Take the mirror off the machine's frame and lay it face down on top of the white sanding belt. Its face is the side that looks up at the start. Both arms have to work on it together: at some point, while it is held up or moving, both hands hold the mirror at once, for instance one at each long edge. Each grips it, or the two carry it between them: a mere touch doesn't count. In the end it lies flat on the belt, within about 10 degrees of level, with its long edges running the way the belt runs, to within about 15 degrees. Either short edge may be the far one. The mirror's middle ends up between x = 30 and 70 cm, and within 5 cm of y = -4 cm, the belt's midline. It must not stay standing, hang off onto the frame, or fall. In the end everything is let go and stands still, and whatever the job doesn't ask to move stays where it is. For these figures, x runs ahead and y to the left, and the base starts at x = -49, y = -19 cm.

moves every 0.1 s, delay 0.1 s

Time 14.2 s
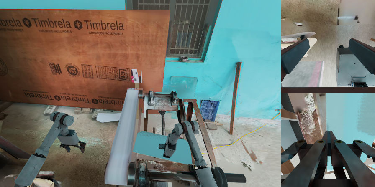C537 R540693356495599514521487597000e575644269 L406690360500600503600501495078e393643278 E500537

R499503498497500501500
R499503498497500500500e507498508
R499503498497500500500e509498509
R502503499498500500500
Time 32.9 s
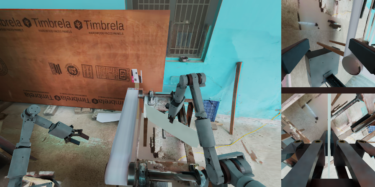C537 R549645384501598518566485574004e571619304 L421675368563577507577437500078e397640284 E500537

R499491507491514509497e506478519 L507491505501499490500
R501492507491513509497 L506491505500499490500
R501492507491513510497 L506492505500499491500
R500492506491513511497 L507491506501499491500
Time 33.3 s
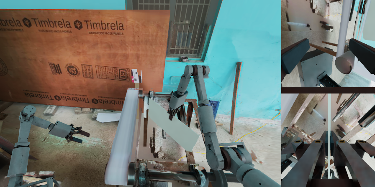C537 R548642386490599506580505559004e572610311 L424671370573567508568426501078e398639286 E500537

R499493506492513512497 L507492505501499490500
R499494504493512513497 L506492505501499490500
R499495502493512514497 L506491505500499490500
R498495501494511515497 L507491505500499490500
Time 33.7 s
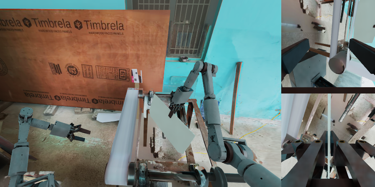C537 R547640388472596499587526541004e574606314 L427668372582556510556417501078e398638287 E500537

R498496501494510515497e513504500 L506491505501499491500
R498497500494511515497e513507498 L506491505501499491500
R500497500495511515497 L507491505501499490500
R497497499496510516497 L508492505501498490500
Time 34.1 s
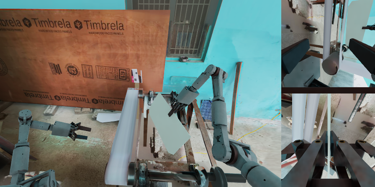C537 R546639388451587497585548524004e577608314 L430664374589543511544410501078e399638289 E500537

R496498499496509517497 L508492505501498490500
R493500498496509517497 L509492505501499490500
R491500497496508517497 L510492505500499491500
R488501496497506517497e501516486 L511493504500499491500
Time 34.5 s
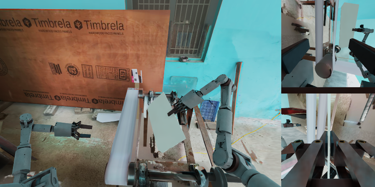C537 R544638388432573502573568509004e578613310 L434661376595530513530405501078e401637290 E500537

R487502496498506516497e500516485 L511494504501500492500
R491504496498504511497 L508495503500500494500
R490504497498503510497 L507495503500499495500
R487502497499503511497 L508496503501499495500
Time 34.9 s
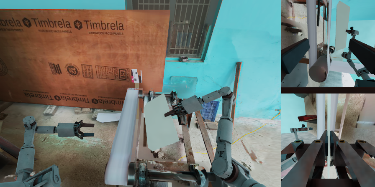C537 R539639387419558506558582502004e577619305 L438659377597520514520402501078e403637291 E500537

R486503496499503511497 L509496503501500494500
R490502496500502508497 L506497502500500495500
R490503496500501507497e502510490 L507497502500499496500
R488503497500501508497e503511489 L508496503500499496500
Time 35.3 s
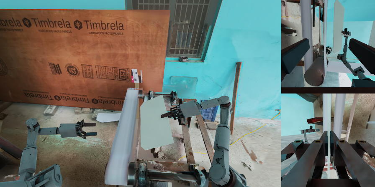C537 R533640386412546510546589500004e574622300 L441657378598512515512401501078e405636292 E500537

R488505496499501508497 L509496503500500496500
R487504496500502508497 L509497502501500496500
R489503496500501507497 L508497502501500497500
R489503496500501506497 L507498502500500498500
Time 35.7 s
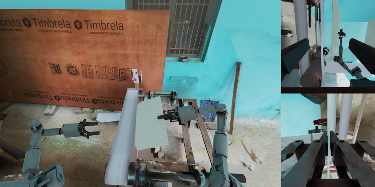C537 R528642385407536512536593499004e573626296 L445656379599507515507400500078e407636292 E500537

R488503497500501506497 L507498502
R486504497500501506497e501508490 L508498502500500498500
R486504497500501505497e503509490 L508498502
R487506495500500505497 L508499502500500498500
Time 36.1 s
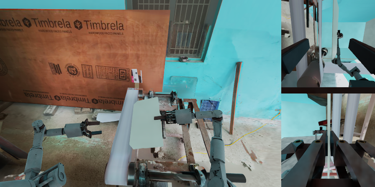C537 R523644384405527514527596499004e571628292 L448656380599504516504400501078e409636292 E500537

R487505496500500505497 L508499502
R487504497500501506497 L508498501500500498500
R492502498500500504497 L505498501
R492502498500500503497e504505495 L505499501
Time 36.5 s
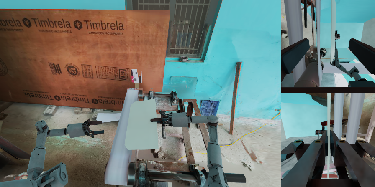C537 R518646383403521515521598498004e570630289 L451655381599502516502400501078e410636292 E500537

R489502498500500503497e504506493 L506499501
R487506496500500503497 L507499501
R487505497500500504497 L507499502
R487504496500500504497 L507499502
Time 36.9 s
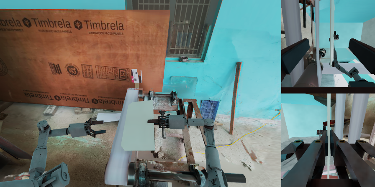C537 R513648383403516515516599499004e570632287 L453655381599501516501400500078e412636292 E500537

R487504497500500504497 L507499501
R486504497500500504497e502505493 L507499501
R487504497500501504497e503506493 L507499501
R492504497 L505500501
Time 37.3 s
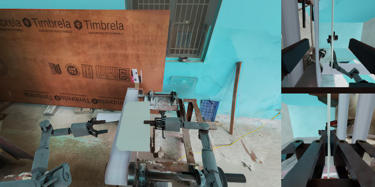C537 R507650382402510516510599499004e569633285 L456655382599501516501400500078e414636292 E500537

R493503497500500502497 L504500501
R491502498 L505499501
R490502498500500502497 L506499501500500499500e499503495
R492502498501500503497e505503498 L505499501e497503495
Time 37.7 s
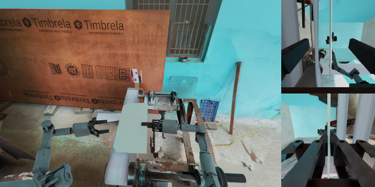C537 R504652381402508516508600498004e568634283 L458654382599501516501400500078e415636292 E500537

R493502498e507503498 L503501499
R494503498 L503500500
R494502499500500502497 L503499501
R494500499 L503499501
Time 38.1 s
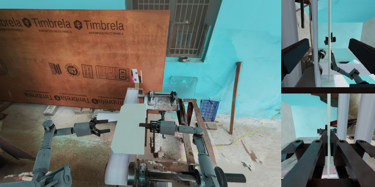C537 R501653381402506517506600499004e569635282 L460655383599500516500400500078e414636292 E500537

R495500498 L503500500
R496500499 L503500500
R496500499500500502497e507502499 L502499500
R496500499e508503499 L502499501
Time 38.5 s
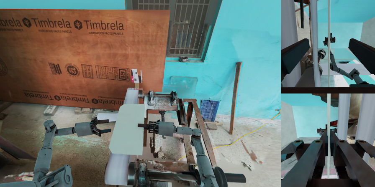C537 R499653381402504517504600499004e569635282 L461655383599500516500400500078e415636291 E500537

R497502499 L502499501e496502496
R497501499 L502499500e495503495
R498500499
R498499499501500501497 L501500500
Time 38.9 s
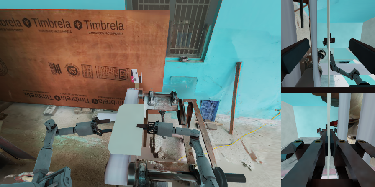C537 R498654380401503517503600499004e570635282 L462655383599500516500400500078e414637291 E500537

R498499500
R498500500 L501500500
R498500499e507502500 L501500500
R498499499500500501497e507502499 L502499500
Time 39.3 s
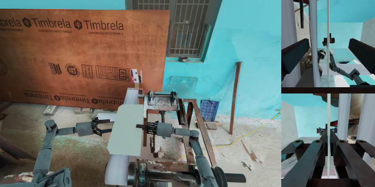C537 R497654380401502517502600500004e570635281 L462655383599500516500400500078e414637291 E500537

R498501499
R498500499 L501500500e496502496
R498499500500500501497 L501500501e495502496
R497499500 L501500500
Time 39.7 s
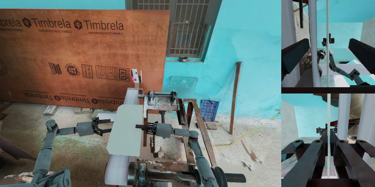C537 R496655380401502517502600499004e571636281 L463655383599500516500400500078e413637290 E500537

R497500499
Re505501500
Re505501501
hold
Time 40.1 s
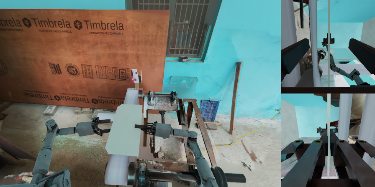C537 R495655380401501517501600500004e572636281 L463655383599500516500400500078e413637290 E500537

hold
hold
hold
hold
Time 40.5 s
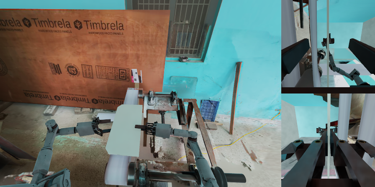C537 R495655380401501517501600500004e572636281 L463655383599500516500400500078e413637290 E500537

hold
L500500500500500500460
L500500500500500500460
L500499500500499500460
L500499500500500500460
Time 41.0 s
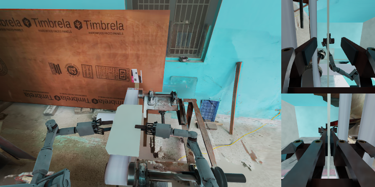C537 R495655380401501517501600500004e572636281 L463655383599500516500400500043e413638290 E500537

L500500500500500500465
L501500500500500500478
hold
hold
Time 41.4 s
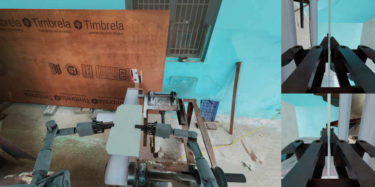C537 R495655380401501517501600499004e572636281 L463655383599500516500400501004e413638290 E500537

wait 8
L500501500
R501501500 L500502500
R501502500 L500502500
R500502500 L500502500
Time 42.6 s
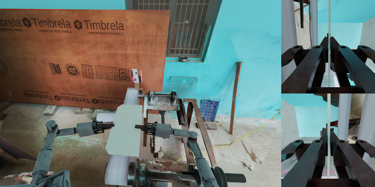C537 R495655379401501517501600499004e572636281 L463655383599500516500400500004e413638290 E500537

R500502500 L500502500
R500502500
R500502500 L500502500
R500502500e507501501 L500502500
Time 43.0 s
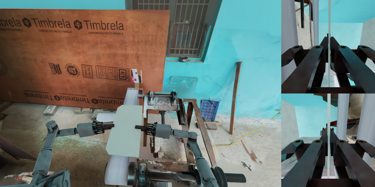C537 R495657379401501517501600499004e573637281 L463656383599500516500400500004e413638290 E500537

Re507501501 L500502500
R500503499 L500502500e495502497
R500502500 L500502500e494502497
R500502500 L500503499
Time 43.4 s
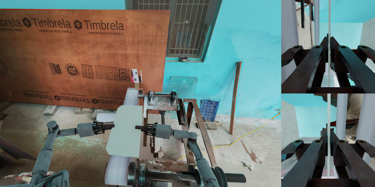C537 R495657380401501517501600499004e574637281 L463657383599500516500400500004e411638290 E500537

R500502500 L500502500
R500502500 L500502500
R500502500 L500502500
R500502500 L500502500
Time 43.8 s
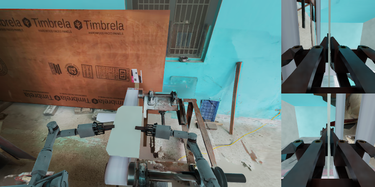C537 R495658380401501517501600499004e575637281 L463658383599500516500400500004e411638289 E500537

R500502500 L500502500
L500502500
R500502500e506501501 L500502500
R500502500e507501502 L500502500
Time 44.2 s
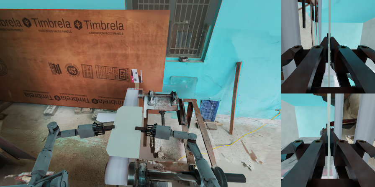C537 R495659380401501517501600499004e575637282 L463659383599500516500400500004e410638290 E500537

R500503499 L501502500
L500501500
R500501500 L500501500
R500502500 L500502500
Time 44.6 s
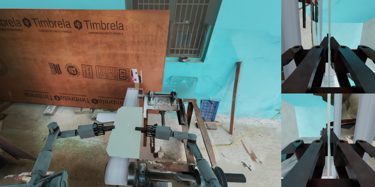C537 R495660380401501517501600499004e577637282 L463660383599500516500400501004e410638290 E500537

R500502500 L500502500
R500502500 L500502500
R500502500 L500502500
R500502500 L500502500
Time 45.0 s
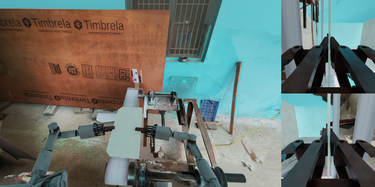C537 R495661379401501517501600499004e577637282 L463661383599500516500400500004e410638290 E500537

R500502500 L500502500
R500501500 L500502500
R500502500 L500502500
R500502500 L500502500
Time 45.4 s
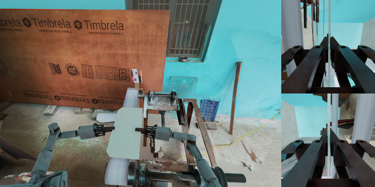C537 R495662379401501517501600499004e577637282 L463662383599500516500400500004e409638290 E500537

R501502500 L500502500
L500501500
R500501500 L500502500
R500502500 L500502500
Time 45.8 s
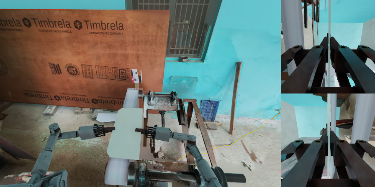C537 R495663379401501517501600499004e577637283 L463663383599500516500400500004e409637290 E500537

Re506500502 L501502500
R500502500e506500502 L501502500
R500504499 L500502500
R500502500 L500502500
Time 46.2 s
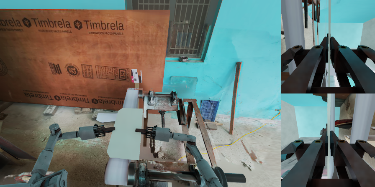C537 R495664380401501517501600499004e579637283 L463664383599500516500400500004e409637291 E500537

R500502500 L500502500
L500502500
R500502500 L500503500
R500503500 L500503500
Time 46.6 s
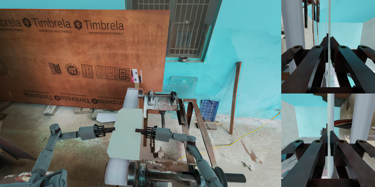C537 R495664380401500517500600499004e579637283 L463664383599500516500400500004e409637291 E500537

R500500500 L500500500
R500500500 L500500500
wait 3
R500500500500500500540 L499501500500500500540
R501500500500500500540 L499501500500500500540
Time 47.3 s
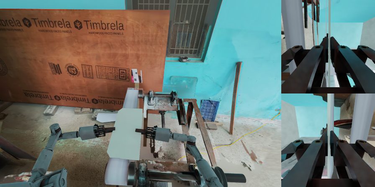C537 R495665380401500517500600500007e579637284 L463664383599500516500400500007e408637291 E500537

R503500500499500500540 L497500500500500500540
R505500500500500500540 L495499500500500500540
R509500499500500500534 L491500501500500500535
R513499499500500500522 L487500501500500500523
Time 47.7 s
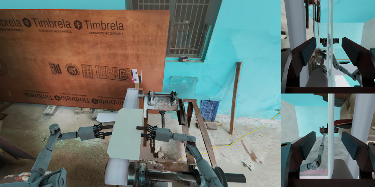C537 R496664380401500517500600500063e579637284 L462666383599500516500400500062e407637292 E500537

R514500500500500500508 L487499501500500500509
R514499500 L487498501
R514498499 L486498501
R514499499 L485498501
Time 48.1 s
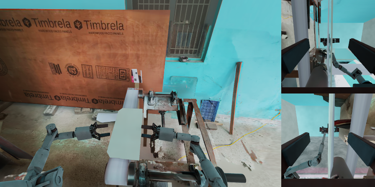C537 R501664379401500516500600501077e582638283 L457666384599501516501400500077e404636293 E500537

R515499499 L485498501
R515499500 L486498502
R509499500 L491499501
R508497500 L492497501
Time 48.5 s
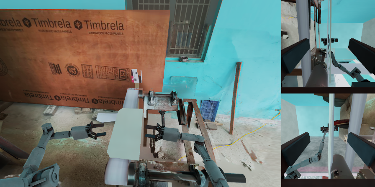C537 R507663379401500516500600501077e585638282 L451665384599501516501400500077e400634295 E500537

R510495499 L490495501
R511495500 L489494501
R509496500 L490495500
R508496500 L491495501
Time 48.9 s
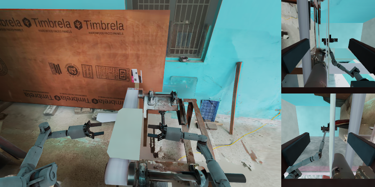C537 R511662379401500516500600501077e586639282 L447664384599501516501400500077e398633295 E500537

R508496499 L492495501
R508496500 L493496501
R506498500 L494497500
R511489499 L489488501
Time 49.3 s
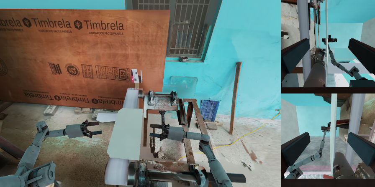C537 R514660378401500516500600501077e588640281 L444662385599501516501400500077e396633296 E500537

R516479499 L484479501
R511487500 L490486501
R503497500 L497496501
hold
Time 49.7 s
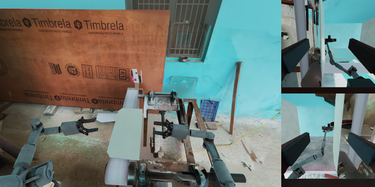C537 R518654378401500517500600501077e589640280 L439656386599500516500400499077e394632296 E500537

hold
hold
hold
hold
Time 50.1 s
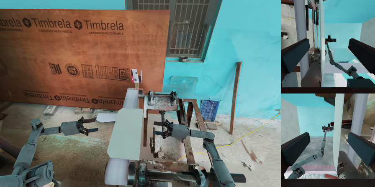C537 R518655378401500517500600501077e589640280 L440656386599500516500400500077e394632296 E500537

hold
hold
hold
hold
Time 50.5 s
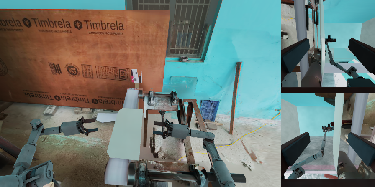C537 R518655378401500517500600501077e589640280 L440656385599500516500400500077e394632296 E500537

hold
hold
hold
hold
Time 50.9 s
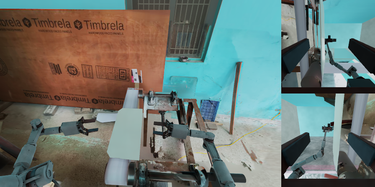C537 R518655378401500517500600501077e589640280 L440657385599500516500400500077e394632296 E500537

done
